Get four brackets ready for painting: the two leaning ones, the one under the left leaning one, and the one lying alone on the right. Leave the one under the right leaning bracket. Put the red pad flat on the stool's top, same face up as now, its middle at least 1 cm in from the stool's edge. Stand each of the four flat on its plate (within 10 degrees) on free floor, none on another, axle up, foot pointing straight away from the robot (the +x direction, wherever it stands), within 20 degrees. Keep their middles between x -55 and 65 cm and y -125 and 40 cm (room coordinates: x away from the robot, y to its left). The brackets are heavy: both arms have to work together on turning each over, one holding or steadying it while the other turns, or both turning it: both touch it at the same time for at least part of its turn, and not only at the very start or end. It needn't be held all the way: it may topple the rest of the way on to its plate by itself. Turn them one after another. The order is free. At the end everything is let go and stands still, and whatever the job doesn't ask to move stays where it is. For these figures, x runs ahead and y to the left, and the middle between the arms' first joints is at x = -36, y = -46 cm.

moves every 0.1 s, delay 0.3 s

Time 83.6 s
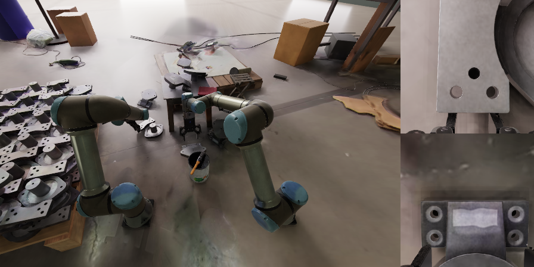C545 R484716450506595469598501520088 L375731491511599513579500439033

L503500511501508499500
L503499511501508499500
L503499512501509500500
L503499512500508500500
L504500513500509500500
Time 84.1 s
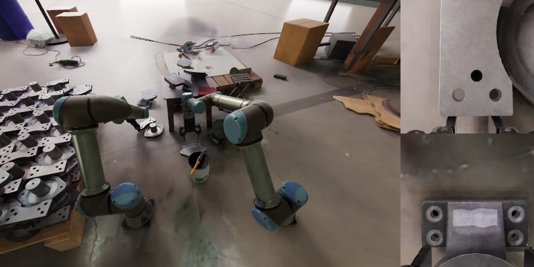C545 R484716450506595469598501520088 L375732495512599512573499432033

L505500512500509500500
L506500512500509500500
L506500512500508499500
L506500512500509499500
L506500512501509499500
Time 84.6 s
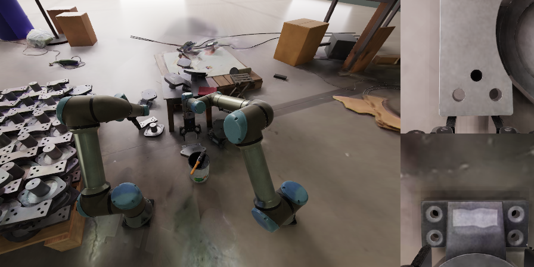C545 R484716450506595469598501520088 L375732499513599511565500424033

L506500511501509500500
L507500512501509500500
L508499511500509500500
L508499511500509499500
L508500511500508499500
